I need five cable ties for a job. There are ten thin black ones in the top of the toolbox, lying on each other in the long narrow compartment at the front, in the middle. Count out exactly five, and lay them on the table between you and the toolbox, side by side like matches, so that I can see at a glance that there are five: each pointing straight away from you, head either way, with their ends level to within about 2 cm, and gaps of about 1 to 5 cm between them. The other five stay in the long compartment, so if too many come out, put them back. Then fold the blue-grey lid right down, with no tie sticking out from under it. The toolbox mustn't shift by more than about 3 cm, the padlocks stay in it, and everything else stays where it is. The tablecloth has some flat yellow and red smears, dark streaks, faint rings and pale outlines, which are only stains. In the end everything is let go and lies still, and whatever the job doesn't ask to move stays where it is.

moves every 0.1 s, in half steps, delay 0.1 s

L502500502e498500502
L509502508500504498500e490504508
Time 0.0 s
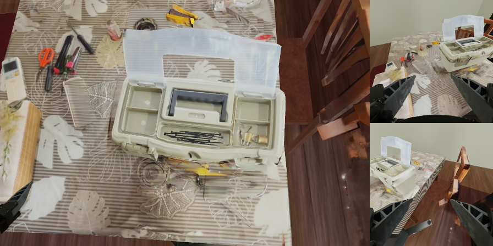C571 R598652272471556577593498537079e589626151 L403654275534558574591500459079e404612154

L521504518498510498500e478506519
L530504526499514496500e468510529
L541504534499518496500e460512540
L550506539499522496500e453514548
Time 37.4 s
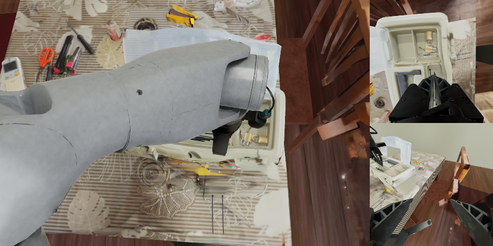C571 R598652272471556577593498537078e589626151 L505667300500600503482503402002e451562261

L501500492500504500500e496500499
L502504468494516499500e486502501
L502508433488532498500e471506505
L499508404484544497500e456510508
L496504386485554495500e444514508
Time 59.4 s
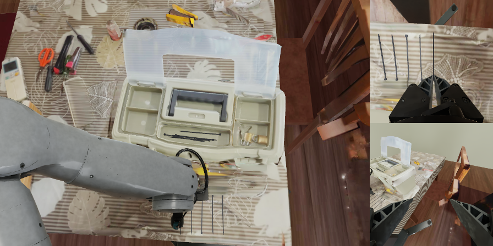C571 R598652272471556577593498537078e589626151 L481716270500600500400500499002e427596275

hold
L500498500500500500540
L500496500500500500540
L500484500500500500528
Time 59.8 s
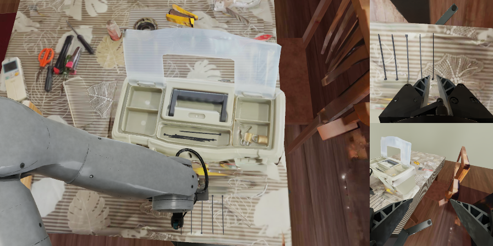C571 R598652272471556577593498537078e589626151 L481716270500600500400500499023e427596275

L500474500500500500508
L502444502500484500500
L501420504500466500500
L508406514502460498500
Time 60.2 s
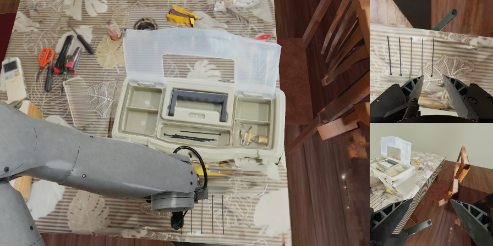C571 R598652272471556577593498537078e589626151 L480709269499600499401499490041e424592273

L509406516502462498500
L511408520502462498500
L509408520502462498500
L510410524504460499500
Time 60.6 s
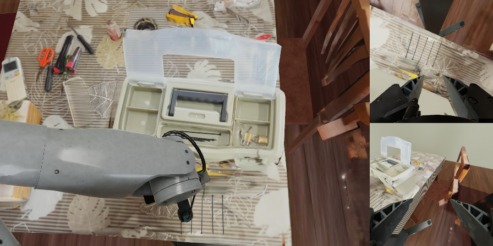C571 R598652272471556577593498537078e589626151 L481690271499600498408498462041e418584267

L512410526504460499500
L512410526502462498500
L513408529502460498500
L513410531504460499500
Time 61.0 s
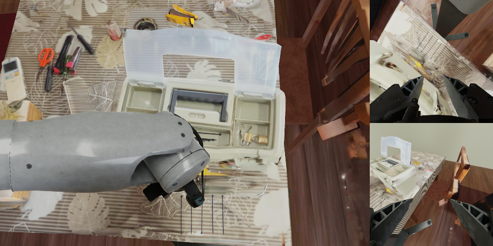C571 R598652272471556577593498537078e589626151 L483673275499600498423498437041e415577262

L512410533504460499500
L512410533502460498500
L514410533502460498500
L511448520502478498500
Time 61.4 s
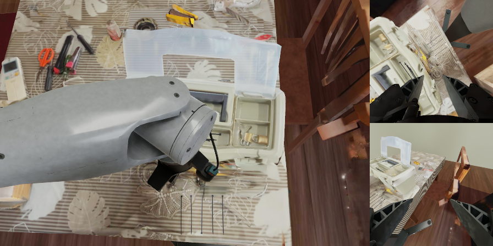C571 R598652272471556577593498537078e589626151 L485655281499600499445499417041e415572258

L506482509
Le505492495
Le505492495
hold
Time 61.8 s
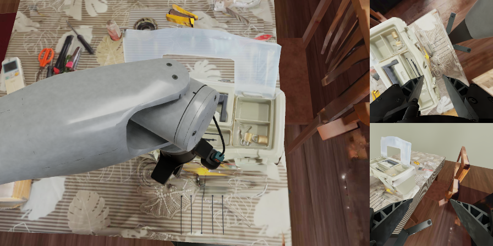C571 R598652272471556577593498537078e589626151 L486651283500600500450500413041e416569256

hold
hold
L503498509e504498501
L512492537505494497500e513498506
L521486575511486496500e524498514
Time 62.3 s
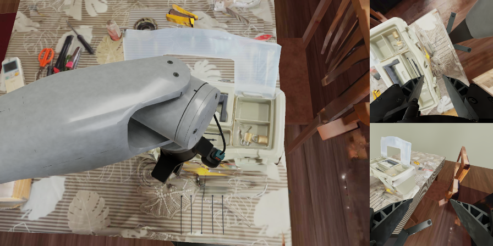C571 R598652272471556577593498537078e589626151 L486650285501600501450501413041e417569257

L525480608515480495500e535500522
L527474631518476493500e544502526
L527470645520474491500e550504529
L522466648522474492500e554506530
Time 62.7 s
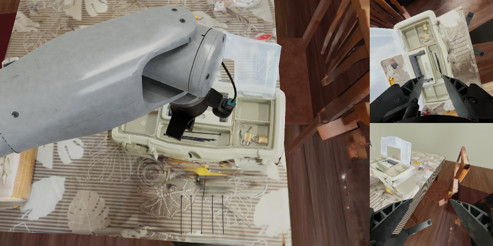C571 R598652272471556577593498537078e589626151 L492644311505599514466515407041e425569261

L515464643521474494500e554508528
L511464630521476496500e553508524
L507468609519480495500e545508520
L502474582515486497500e534508514
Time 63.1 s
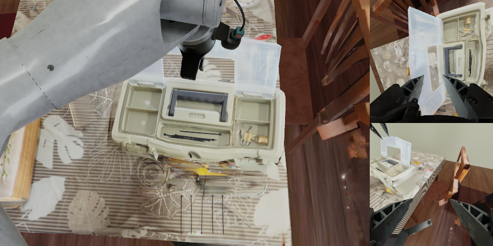C571 R598652272471556577593498537078e589626151 L494638335505596528481529406041e433570266

L499484551509492497500e521506508
L500494520e509502504
L499500504
hold
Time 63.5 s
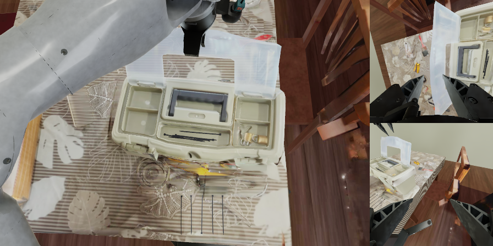C571 R598652272471556577593498537078e589626151 L495635343505594533486534407041e437572267

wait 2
L500514502
L502524502
L500532500
L498520500
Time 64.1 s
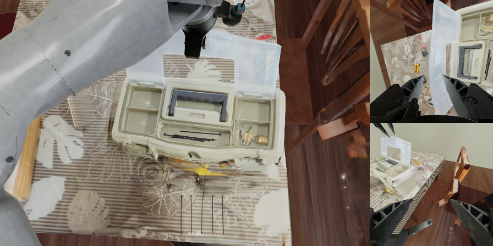C571 R598652272471556577593498537078e589626151 L495638344505594534486534407041e437573268

L498520502
L499524506
L499524504
L496510489
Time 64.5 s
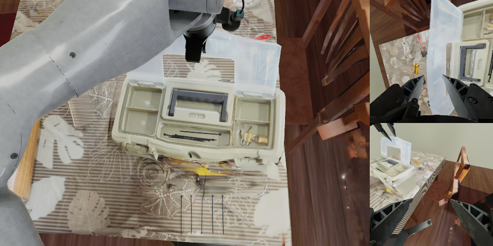C571 R598652272471556577593498537078e589626151 L495643345506594533486534407041e436574269

L496496477
L495488473
L497488473
L495488473
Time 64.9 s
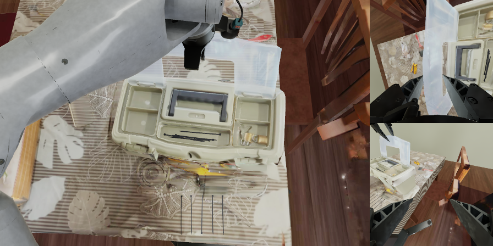C571 R598652272471556577593498537078e589626151 L494642340505594533486534407041e434573268

L498492479e493480484
L498492479e493478482
L492494474
L493494470
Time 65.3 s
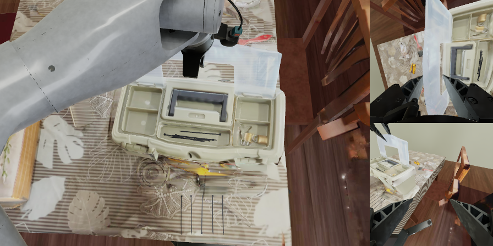C571 R598652272471556577593498537078e589626151 L493641335505594533486534407041e431570265

L495494471
L497492471
L497494481
L495496481e497480483
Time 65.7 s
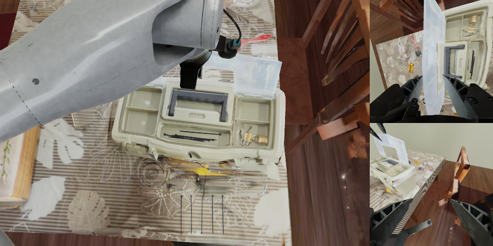C571 R598652272471556577593498537078e589626151 L493640330505594533486534407041e429568263

L494498475e496478479
L493496472
L493498470
L495498471
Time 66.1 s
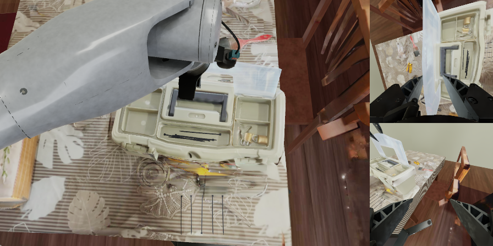C571 R598652272471556577593498537078e589626151 L492640325505594533486534407041e427565259

L496498479e497482481
L498500479e502478480
L492502476
L495506471
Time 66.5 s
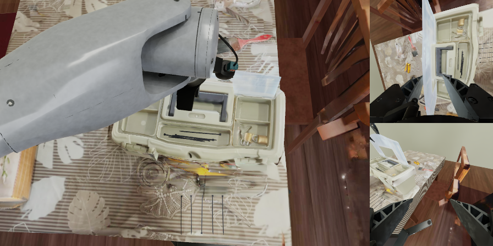C571 R598652272471556577593498537078e589626151 L491641320506594533486534407041e425563256

L495506473
L495504471e498480477
L496502479e506476477
L493504484506500503500
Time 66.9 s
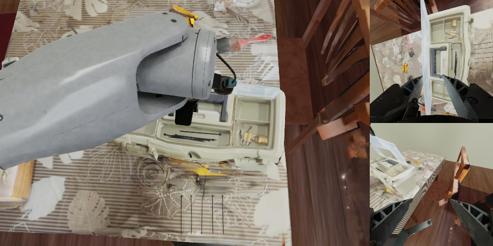C571 R598652272471556577593498537078e589626151 L490642314506594533486534407041e423561253

L496510479508500501500
L497514471506500499500
L496510475e500480476
L498514479506500499500e507474473
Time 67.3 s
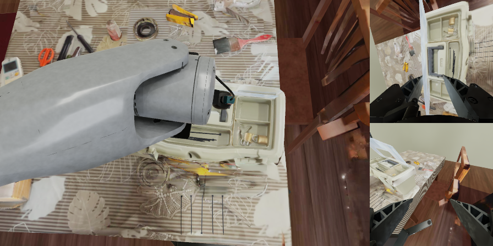C571 R598652272471556577593498537078e589626151 L490644310506593537486537408041e422560251

L493514484512500502500
L494522477508500499500
L495516483e503486482
L497518483504500499500e514478478
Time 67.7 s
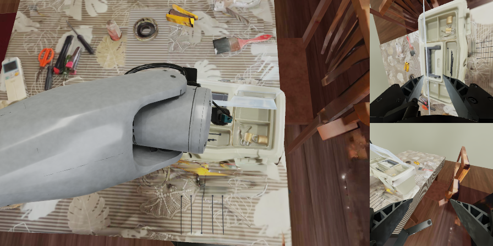C571 R598652272471556577593498537078e589626151 L489648306507591542487542410041e422558248

L494518489512500502500
L495526483510502502500
L497520485e515484486
L497520483504500499500e524478482
